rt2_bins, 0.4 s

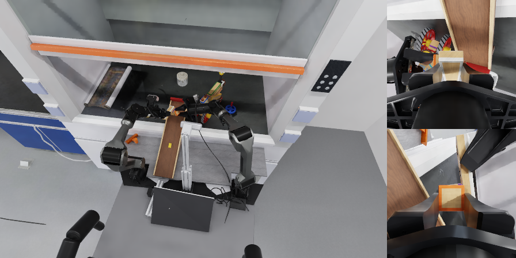R 307 117 161, 3 92 -39, 19 38 90, 31. L 276 181 170, 57 -54 -62, 36 84 -41, 31. Camera -461 -101 1108, 57 10 -82, 17 -98 1

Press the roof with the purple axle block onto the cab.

0 131 129 129 133 134 147 209 128 128 128 128 128 128 207
